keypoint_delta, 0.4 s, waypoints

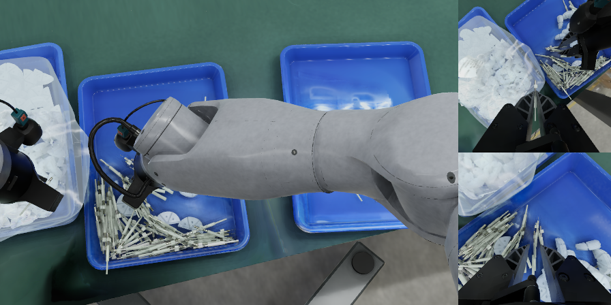R -131 866 295, -29 94 18, 52 0 85, 18. L -265 754 231, 8 99 14, 88 0 -48, 3. Camera 887, 0 93 36, 100 0 0

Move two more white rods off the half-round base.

R508471496492499489498499507 L500500500497500502504500498
